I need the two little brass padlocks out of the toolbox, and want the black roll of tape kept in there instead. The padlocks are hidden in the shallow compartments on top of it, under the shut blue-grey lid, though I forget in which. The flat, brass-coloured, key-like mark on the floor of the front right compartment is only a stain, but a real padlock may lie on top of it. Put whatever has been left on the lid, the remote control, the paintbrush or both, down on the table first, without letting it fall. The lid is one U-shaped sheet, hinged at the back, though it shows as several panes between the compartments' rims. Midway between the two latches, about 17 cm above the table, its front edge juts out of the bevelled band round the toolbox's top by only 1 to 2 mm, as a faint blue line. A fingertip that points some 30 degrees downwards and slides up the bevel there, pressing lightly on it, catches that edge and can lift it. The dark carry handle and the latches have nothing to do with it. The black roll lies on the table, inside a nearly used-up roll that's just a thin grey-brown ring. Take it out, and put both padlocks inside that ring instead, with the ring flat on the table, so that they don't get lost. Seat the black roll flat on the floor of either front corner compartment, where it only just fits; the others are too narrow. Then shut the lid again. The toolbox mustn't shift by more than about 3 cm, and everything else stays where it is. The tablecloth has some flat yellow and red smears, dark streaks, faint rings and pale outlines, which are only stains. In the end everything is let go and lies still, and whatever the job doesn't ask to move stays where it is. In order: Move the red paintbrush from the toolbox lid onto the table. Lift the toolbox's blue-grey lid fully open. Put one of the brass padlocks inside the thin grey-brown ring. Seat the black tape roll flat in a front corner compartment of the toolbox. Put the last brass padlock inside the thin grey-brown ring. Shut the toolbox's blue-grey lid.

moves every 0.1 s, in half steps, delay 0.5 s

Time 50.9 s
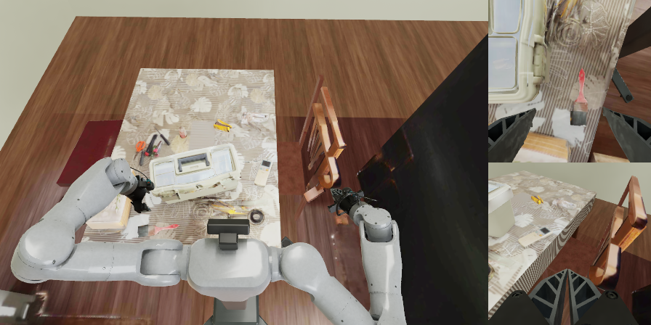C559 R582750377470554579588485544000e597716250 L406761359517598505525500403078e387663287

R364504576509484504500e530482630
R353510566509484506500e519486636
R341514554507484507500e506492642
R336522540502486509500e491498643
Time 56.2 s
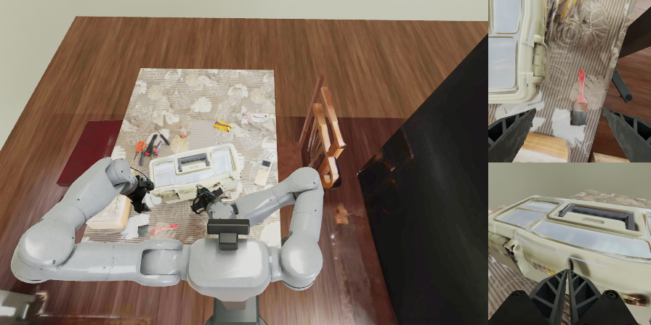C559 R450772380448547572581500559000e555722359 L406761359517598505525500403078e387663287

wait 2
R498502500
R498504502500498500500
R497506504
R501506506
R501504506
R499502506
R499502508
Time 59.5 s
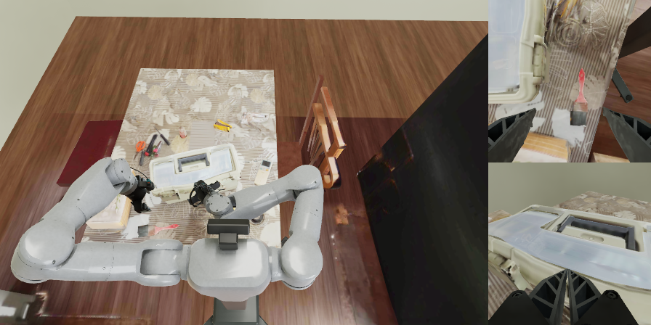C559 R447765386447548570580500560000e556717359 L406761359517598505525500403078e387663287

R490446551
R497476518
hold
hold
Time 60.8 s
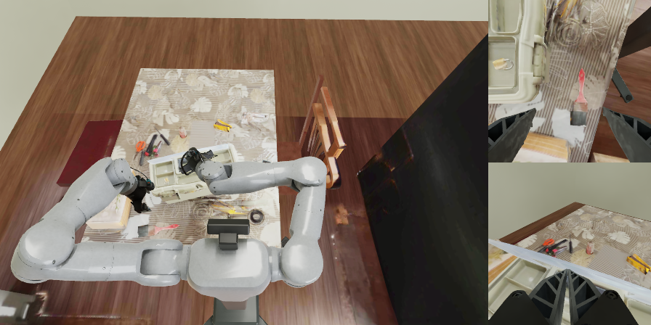C559 R440741409447547570580500560000e553705360 L406761359517598505525500403078e387663287

R497492540e484496501
R497496516e492498500
hold
hold
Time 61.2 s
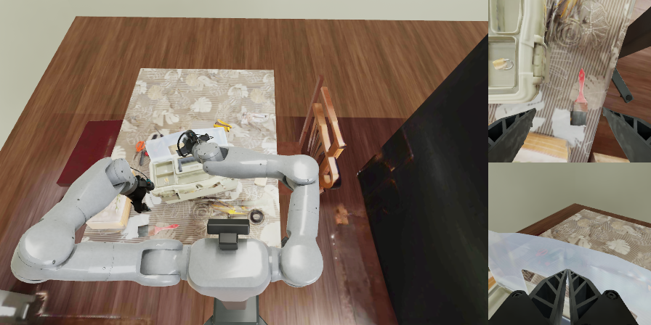C559 R436738428447547571580500560000e547704361 L406761359517598505525500403078e387663287

hold
hold
R503496493501494496500e508490500
R513486472503480486500e528464493
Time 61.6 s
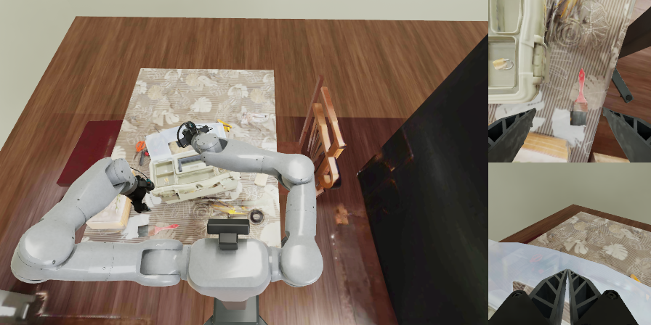C559 R436737433447547571581500559000e545703361 L406761359517598505525500403078e387663287

R535476445505468474500e554432484
R563474422505460464500e575408469
R596484400498458457500e589394452
R627496390492462454500e594396434
R640502382486470457500e590408421
R634506385483480462500e580428421
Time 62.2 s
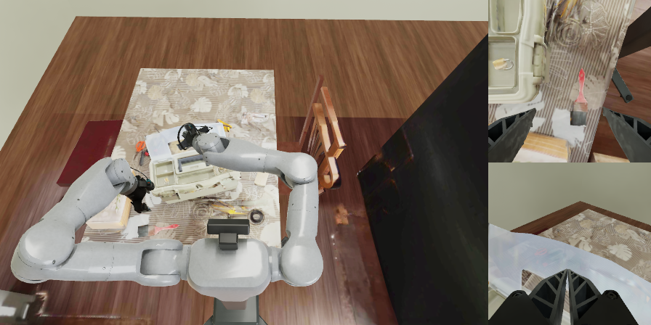C559 R438736426443552563571492570000e550696359 L406761359517598505525500403078e387663287

R608502404483486472500e562450432
R568500440488492486500e539472454
R530496481e518488479
R507498495
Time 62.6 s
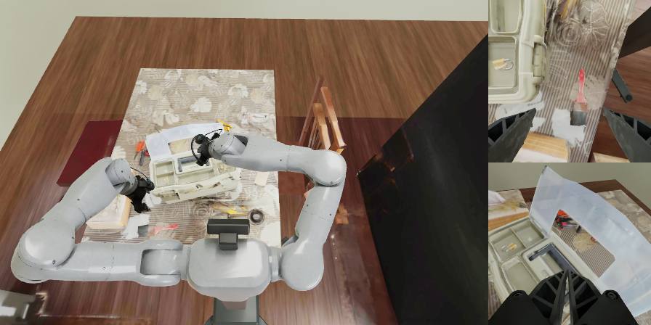C559 R460738401448575540541481589000e565679349 L406761359517598505525500403078e387663287

hold
hold
hold
R504516499501498496500e495498503
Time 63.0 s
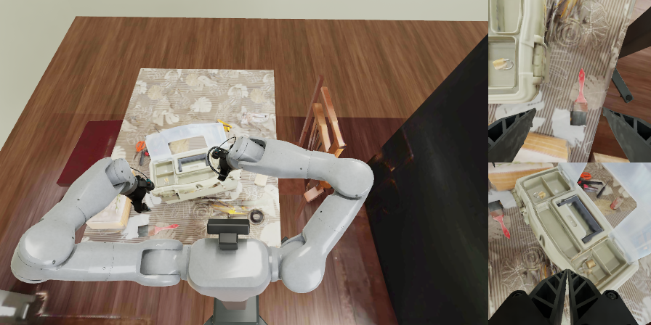C559 R475739388456584530533484593000e575670339 L406761359517598505525500403078e387663287

R513562494500492488500e484498509
R530622483497482475500e468498520
R554670463493472464500e454500528
R580694442488464457500e445502532
R608692423482460454500e441502532
R628670412478458455500e442504528
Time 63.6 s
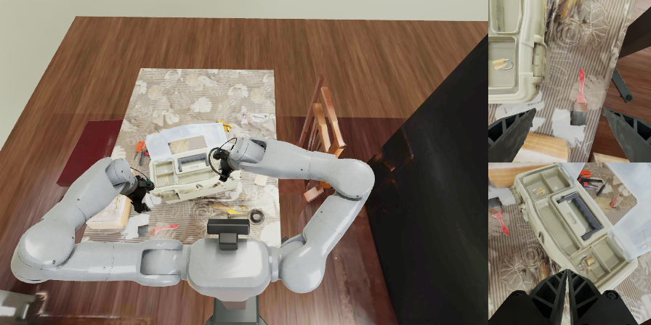C559 R476744388458585530530481594000e573670340 L406761359517598505525500403078e387663287

R635636411477460459500e447506523
R618596425480468466500e456506518
R577554449486482477500e471504511
R531520477494494491500e487502506
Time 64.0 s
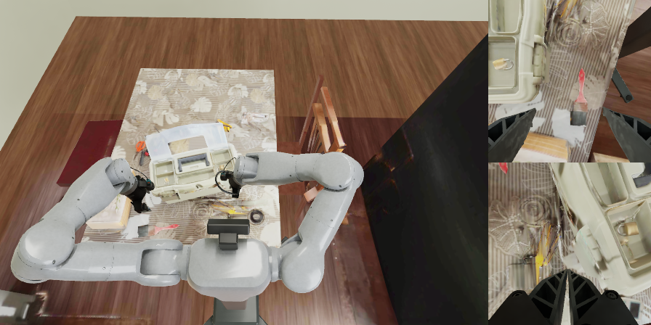C559 R496784376481597514496485599000e563670345 L406761359517598505525500403078e387663287

R505506493
hold
hold
hold
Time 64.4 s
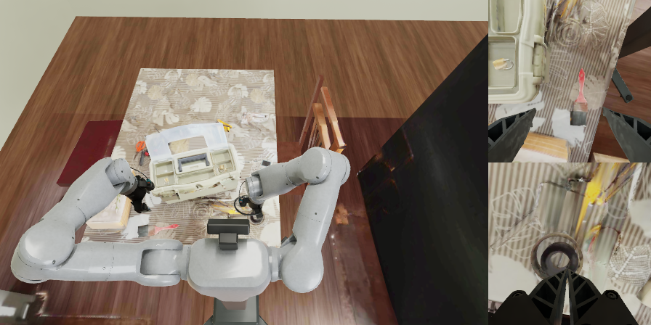C559 R515800364499600501476499597000e556670348 L406761359517598505525500403078e387663287

L495496505502502502500e503496505
L484488519502508509500e510488514
L472478541505516515500e519476530
L468468561508524522500e530468546
L471458580507534528500e539462562
L488454597507544530500e550464581
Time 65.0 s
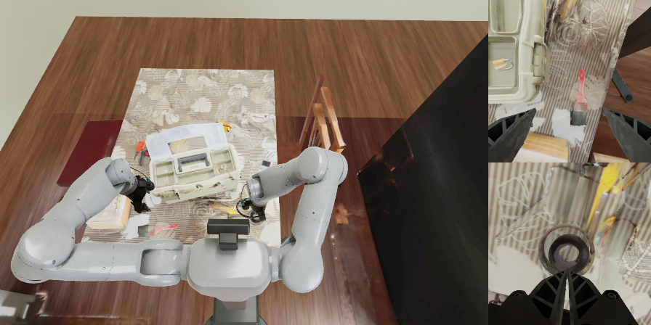C559 R516801364500600500475500597000e555671349 L405760360516599505523501403078e388661289

L514460610505554529500e557470596
L549470617499562526500e565480610
L590486619496570524500e571496619
L625508613492574519500e575512622
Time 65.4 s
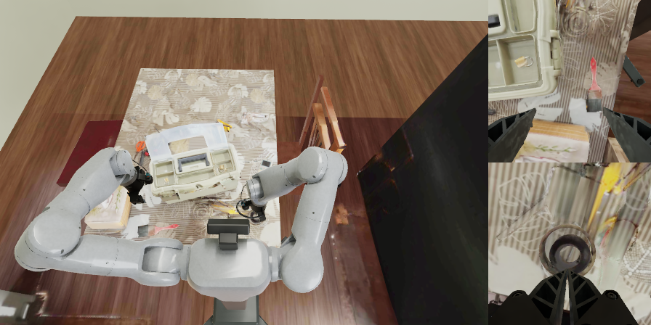C559 R516801363500600500475500597000e555671349 L400752374501600509501509400078e394656299

L657532597490576510500e575530620
L677550574487574504500e574544614
L686562547484570497500e572556603
L683566522483562493500e569562588
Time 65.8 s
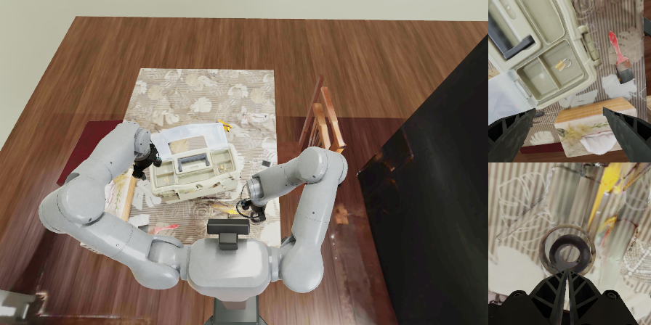C559 R516801363500600500475500597000e555671349 L409747395489599512460506409078e405654317

L666562505485554491500e560562572
L642554492486544489500e548556556
L606540487488530490500e537546540
L563524491495518495500e522528523
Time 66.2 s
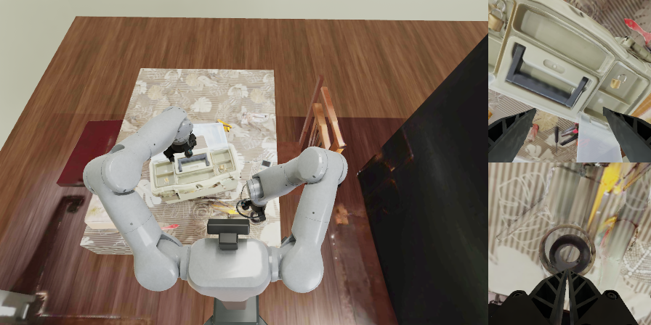C559 R516801363500600500475500597000e555671349 L444754411491599509418498443078e420660338

L523510496498506498500e509512508
L506504499
hold
hold
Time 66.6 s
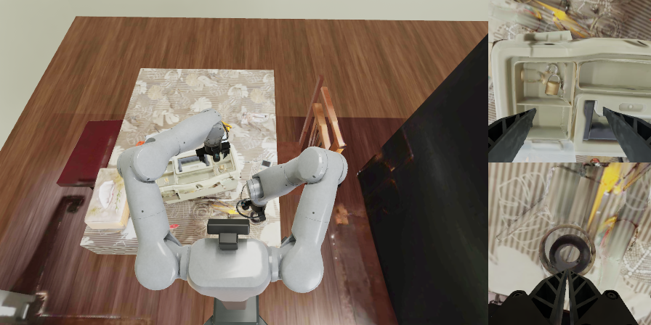C559 R516801363500600500475500597000e555671349 L473765410499600501404500472078e429670350

hold
L500504498500500500460
L500506498500500500460
L500508498500502502466
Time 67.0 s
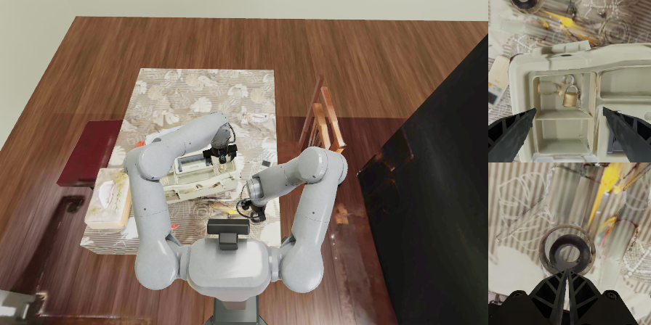C559 R516801363500600500475500597000e555671349 L476766410500600500403500475078e431672352

L500510498500502502486
L500518498500500500495
L498526498
L499524496
